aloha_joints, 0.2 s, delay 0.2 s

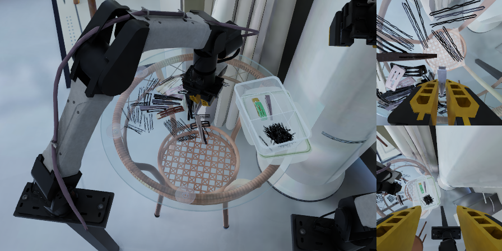R joints 16 78 99 -85 9 13, 275 -255 309, 46 -2 -89, 2 -100 3, 60. L joints -41 130 102 -62 0 -21, 327 27 19, 0 1 -100, -34 -94 -1, 9. Camera -199 1 695, 54 7 -84, 12 -99 0
[-0.715, 2.274, 1.776, -1.082, 0.003, -0.372, 0.10, 0.285, 1.369, 1.730, -1.483, 0.153, 0.231, 0.64]

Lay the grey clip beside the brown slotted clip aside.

[-0.715, 2.275, 1.776, -1.084, 0.003, -0.372, 0.24, 0.285, 1.369, 1.730, -1.483, 0.153, 0.231, 0.64]
